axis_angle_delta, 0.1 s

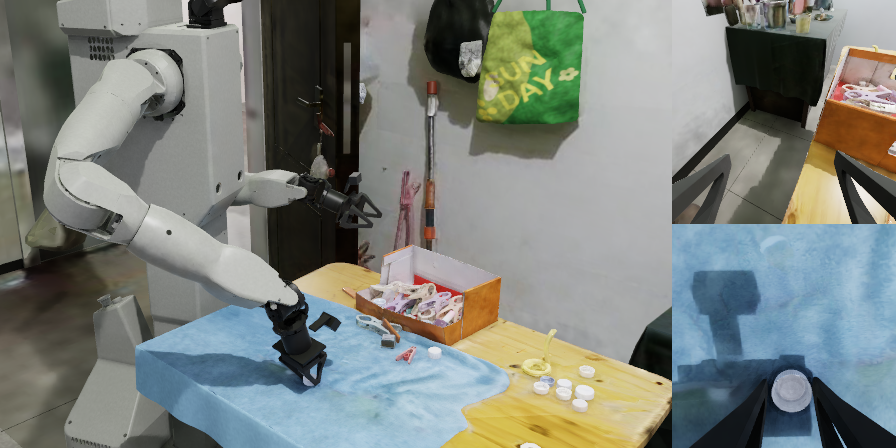R 506 -368 14, 15 28 -95, 88 -47 0, 38. L 450 248 155, 95 2 -32, 1 -100 -1, 89. Camera 1060 -1711 889, -32 88 -34, 94 35 0

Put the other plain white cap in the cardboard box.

right position: 0.0 0.0 0.2; rotation: 0.13 -0.97 0.21 0.5; gripper: 1.7
left position: 0.0 -0.2 0.1; gripper: 8.9
